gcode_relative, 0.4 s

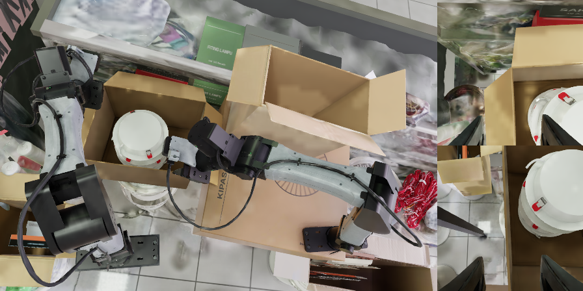R 204 156 117, 11 58 -80, 99 -17 1, 43. L 411 382 121, 56 -11 -82, -20 -98 0, 43. Camera -5 206 892, 31 -19 -93, -6 -98 18

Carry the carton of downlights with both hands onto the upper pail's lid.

T1 G91 G1 X0.1 Y-0.1 Z-0.4 A0.0 B0.0 C0.0 S44.0
T2 G91 G1 X-0.2 Y-0.4 Z-0.1 A0.0 B0.0 C0.0 S43.8
